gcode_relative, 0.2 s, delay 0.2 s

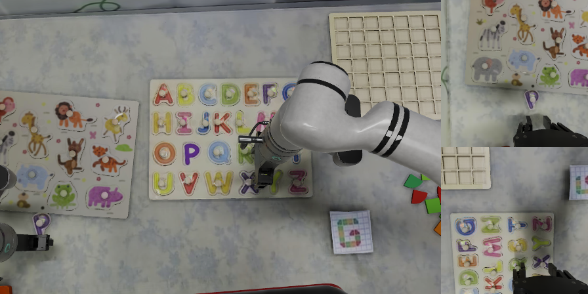R 288 -64 58, -4 13 -99, -99 10 5, 49. L 188 327 44, 0 1 -100, -6 -100 -1, 28. Camera 158 11 867, 20 -2 -98, -8 -100 0

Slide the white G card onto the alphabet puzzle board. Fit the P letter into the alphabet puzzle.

T1 G91 G1 X-15.5 Y-12.9 Z0.5 A-0.3 B0.8 C3.0 S50.0
T2 G91 G1 X0.0 Y0.0 Z0.0 A0.0 B0.0 C0.0 S29.4
